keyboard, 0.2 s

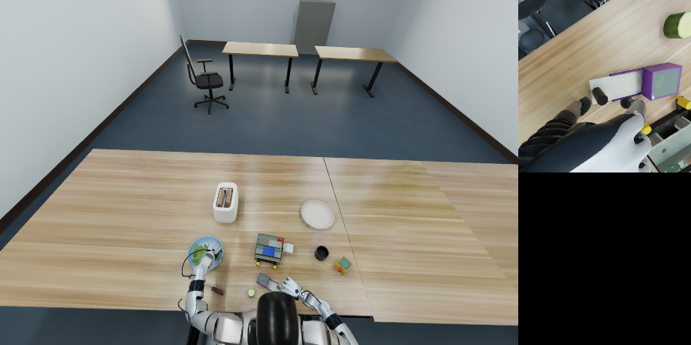R 154 1099 224, -27 95 17, -80 -32 50, 35, tips 8 74 136, 9 123 135, -5 80 89, -20 82 88, -33 86 82. L -200 1089 388, -15 99 -4, 29 9 95, 49, tips -7 69 135, -10 134 132, 7 81 87, 20 83 85, 34 87 79. Camera 1147, 2 74 68, 100 -3 0

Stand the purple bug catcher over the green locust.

R> x1 L> a12 f7 w11 q2 x4
